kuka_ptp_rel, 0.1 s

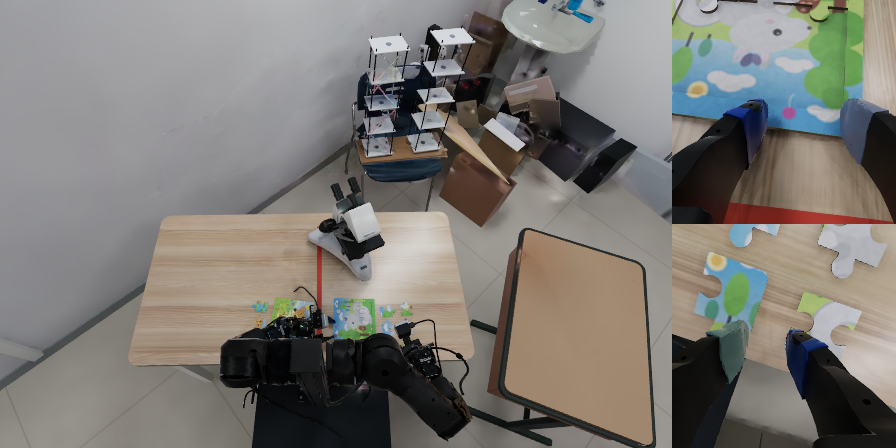R joints -46 48 3 97 35 10 -20, 115 -278 40, 33 12 -94, 33 -94 0, 23. L joints -22 -19 69 50 -1 -24 -26, 191 -52 16, 10 -87 -47, -99 -12 0, 40. Camera -155 -47 1329, 51 -1 -86, 0 -100 1

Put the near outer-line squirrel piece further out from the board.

R: PTP_REL {A1 1.73, A2 0.94, A3 -1.87, A4 0.53, A5 -1.62, A6 1.40, A7 -0.25}
R: GRIP(21.4)
L: PTP_REL {A1 -0.16, A2 0.12, A3 0.06, A4 -0.17, A5 0.02, A6 -0.24, A7 0.05}
L: GRIP(39.9)
